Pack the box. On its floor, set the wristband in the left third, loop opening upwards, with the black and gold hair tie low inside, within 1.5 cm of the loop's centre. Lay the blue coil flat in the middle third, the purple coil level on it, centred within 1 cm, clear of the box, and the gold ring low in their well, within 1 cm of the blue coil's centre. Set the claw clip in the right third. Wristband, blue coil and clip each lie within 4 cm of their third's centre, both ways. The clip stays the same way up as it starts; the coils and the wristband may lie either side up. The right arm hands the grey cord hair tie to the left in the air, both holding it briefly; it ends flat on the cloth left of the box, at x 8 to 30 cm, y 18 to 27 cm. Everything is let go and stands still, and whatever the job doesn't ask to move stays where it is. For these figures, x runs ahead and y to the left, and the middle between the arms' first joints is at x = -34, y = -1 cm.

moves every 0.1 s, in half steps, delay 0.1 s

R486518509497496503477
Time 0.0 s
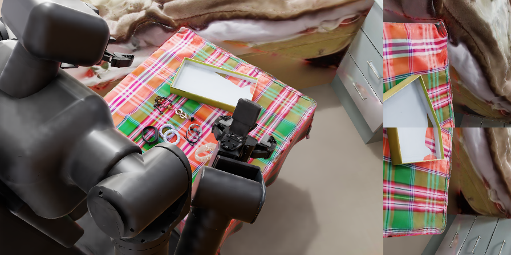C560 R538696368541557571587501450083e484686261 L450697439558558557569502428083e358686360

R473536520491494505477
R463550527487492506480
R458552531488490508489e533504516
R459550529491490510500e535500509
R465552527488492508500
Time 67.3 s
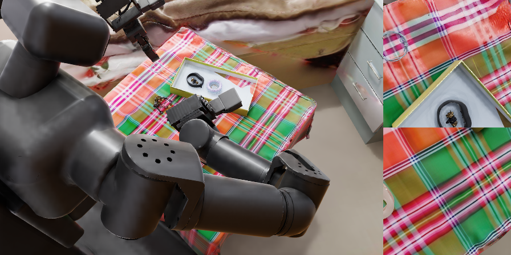C560 R519733374539591515536500407067e545652302 L465721455533593516542500409060e373642432

R484506491499512498500e502470563 L488492502499498498500
R484504495499508498500 L488492502
R489506493499508498500 L490494501
R489506491500508500500 L494494500500498500500
R489504493500508500500 L492494501
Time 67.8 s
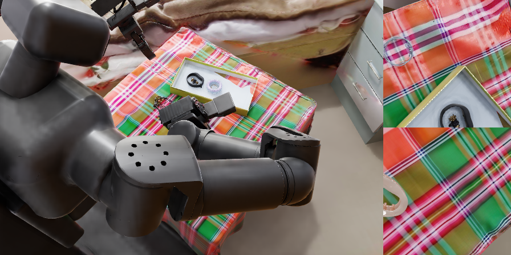C560 R516734372541591512527500404067e545647314 L462719456533593516544500410060e369641432

R487504492498510501500e490484546 L492494501
R490502497e491480543 L494496502
R496500501
hold
hold
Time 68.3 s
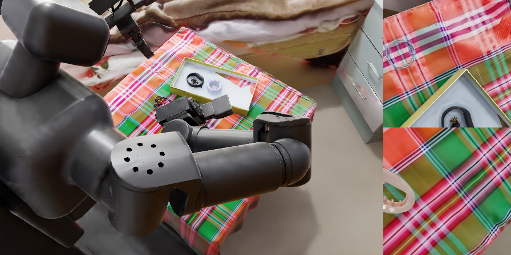C560 R514735371541591509522500402067e544644321 L461718457533593516544500410060e368640432

hold
hold
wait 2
R502516499500512500500
R506534498502524499500
R505544496499522498500
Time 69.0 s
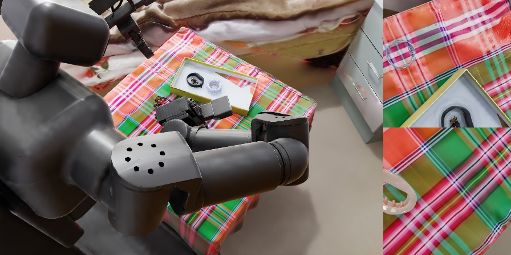C560 R514737371541591507517500401067e543646323 L461718457533593516544500410060e368640432

R503542497499514498500e479514526
R501532497500506500500e486500526
R504522501
R504516501
R500516500
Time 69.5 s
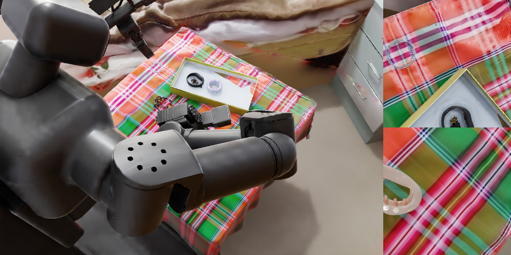C560 R514745371542591504508500400067e539649327 L461718456533593516544500410060e368640432

R500510500498500501461e496496512
R500504500498500501461e498492511
R503496503502500499467
R500498500502500499484
R500500500500500500486
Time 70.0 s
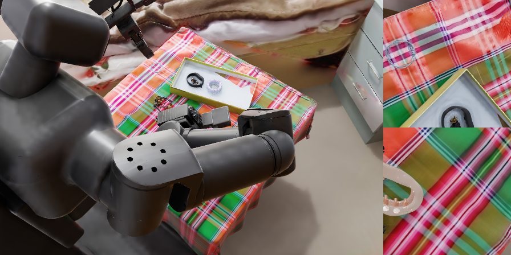C560 R514746371542591503508500400043e538649328 L461718456533593516544500410060e368640432

R502500499500500500486
R500500500500500500486
R500492500
R502484499
R503470501
R503460501e507460521
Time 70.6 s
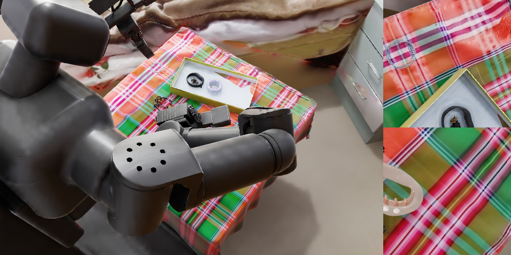C560 R514744371542591504508500400043e538647329 L461718456533593516544500410060e368640432

R503452501e507450525
R499446504
R501468502
R501490502
hold
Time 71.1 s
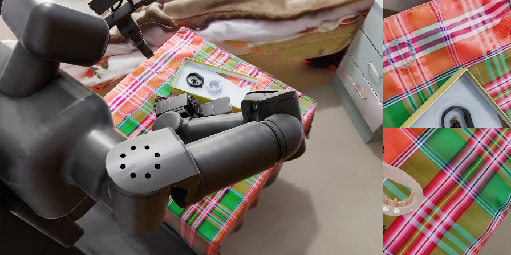C560 R514735371542591504508500400043e540639332 L461718456533593516544500410060e368640432

hold
R509496520500496500490
R518490540500492500490
R528486562502490499490
R530488570502488499490e503468509
R529490566502490499490e501468515
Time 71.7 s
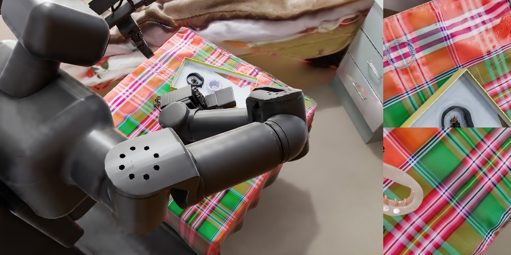C560 R517734379541591505515499401043e541636331 L461718456533593516544500410060e368640432

R530490570501488497490
R530494570501486497490
R531492572502488499490
R531494572502488499490
R532494576502488499490
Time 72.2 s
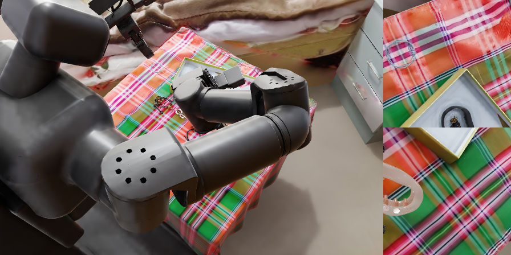C560 R523733393541591510525499403043e541631334 L461718456533593516544500410060e368640432

R531496572502488499490
R532496574502488499490
R531498572502488499490
R533496573502488499490
R535500571499488498490
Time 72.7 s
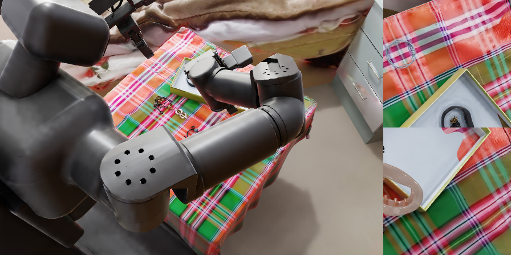C560 R530733413538591516538500408043e538629338 L461718456533593516544500410060e368640432

R535502572501488497490e481520519
R533504571502488499490e479526518
R519506538
R514516529500494500490
R512530528500490500490
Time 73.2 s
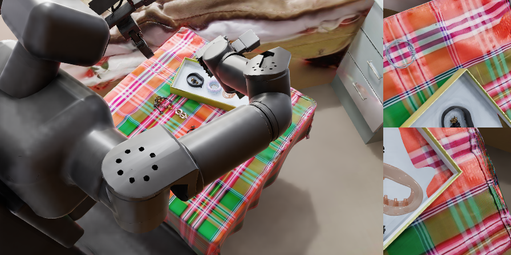C560 R536734427537591520547500412043e534632343 L461718456533593516544500410060e368640432

R515532526499492498490
R513518513
R505518502e494524496
R502522499500498500490e497528492
R500526494
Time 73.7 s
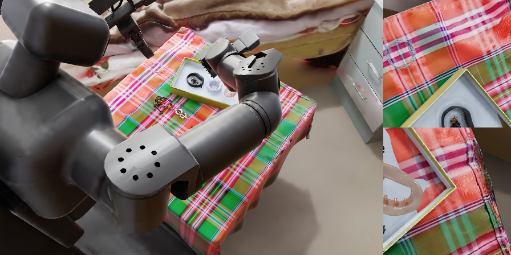C560 R538738432537590522552500414043e530636346 L461718456533593516544500410060e368640432

R504516499500498500490
R503514501
R500514500
R501516497
R502510499e498518494
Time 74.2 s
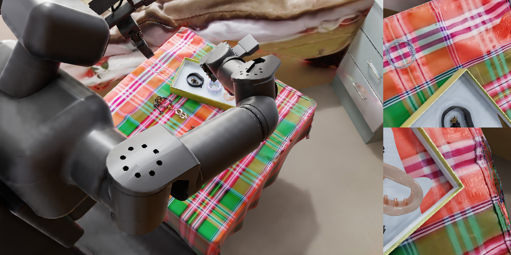C560 R538743431536591522552500415043e529640345 L461718456533593516544500410060e368640432

R502510499e499520492
R499512498
R503508497500502500514
R501504497500500500513
R500500500500500500511
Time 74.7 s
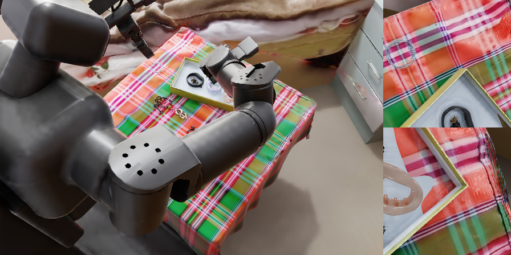C560 R538745431536591522553500415047e528642344 L461718456533593516544500410060e368640432

R500500500500500500505
hold
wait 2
R502484499
R502468499
R499444496
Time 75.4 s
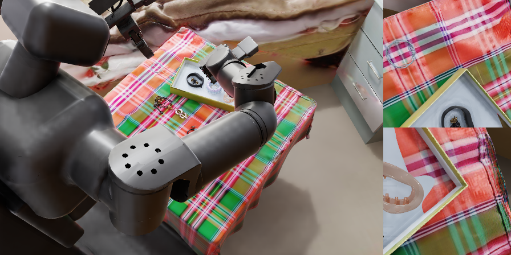C560 R538744431536591522553499415054e530641343 L461718456533593516544500410060e368640432

R496430493
R489416474501500502527
R483408455501500502527e556472441
R479404446503498501522e554476435
R472406448503498503510
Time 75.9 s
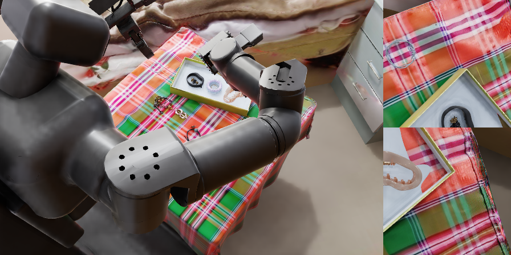C560 R537725423537591521552499415075e539634336 L461718456533593516544500410060e368640432

R480442471
R490478495
hold
hold
hold
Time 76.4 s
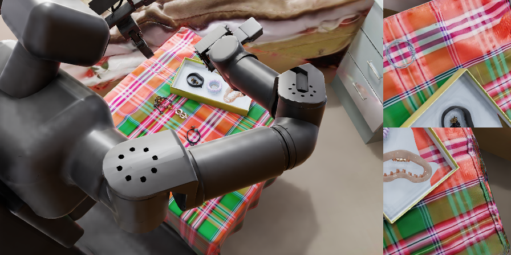C560 R534715418536591522553500415082e544630329 L461718456533593516544500410060e368640432

hold
hold
hold
hold
hold
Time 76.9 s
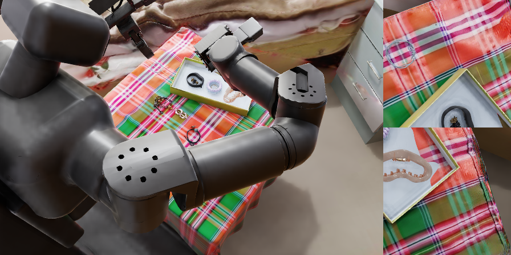C560 R534716418536591522553500415082e544630329 L461718456533593516544500410060e368640432

hold
hold
hold
hold
hold
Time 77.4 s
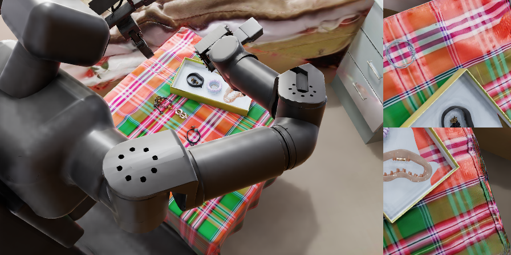C560 R534716418536591522553500415082e544630329 L461718456533593516544500410060e368640432

done
